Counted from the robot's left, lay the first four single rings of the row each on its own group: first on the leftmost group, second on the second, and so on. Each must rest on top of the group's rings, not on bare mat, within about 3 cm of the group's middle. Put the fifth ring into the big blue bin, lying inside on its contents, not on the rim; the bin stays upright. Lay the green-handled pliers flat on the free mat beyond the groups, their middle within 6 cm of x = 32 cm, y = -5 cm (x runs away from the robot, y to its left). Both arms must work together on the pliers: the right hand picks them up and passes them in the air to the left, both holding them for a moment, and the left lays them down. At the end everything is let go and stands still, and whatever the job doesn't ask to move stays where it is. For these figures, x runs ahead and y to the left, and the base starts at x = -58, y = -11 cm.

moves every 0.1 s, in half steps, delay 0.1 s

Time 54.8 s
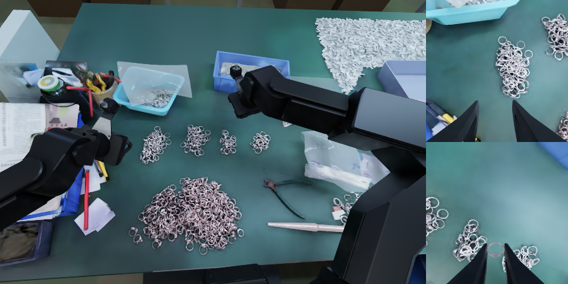C562 R527624343492598519592500540019e594565292 L445620311517585549594500467037e381577233

R520482558508514503490
R519482568510512503490e484492502
R524480585512514503490e478492504
R523484556506514503490
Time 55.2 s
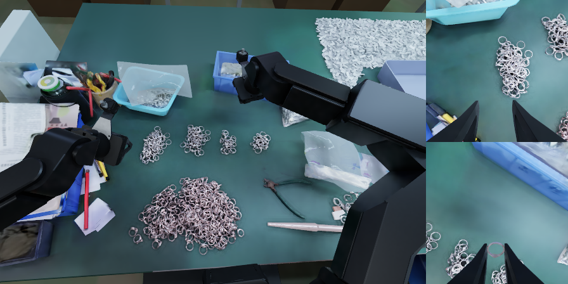C562 R530621356491596526594499534019e591565293 L445620311517585549594500467037e381577233

R522484558506512503490
R521488570508510503490
R526490587508516503490
R524500559504514502490
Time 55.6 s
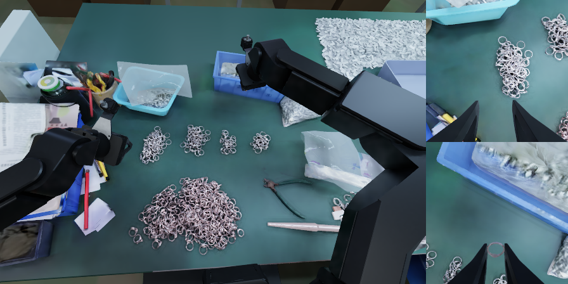C562 R531618365490595530595500531019e588565294 L445620311517585549594500467037e381577233

R526506559504514500490
R525506569504512500490
R530510583504516500490
R527506555504512500490e469508511
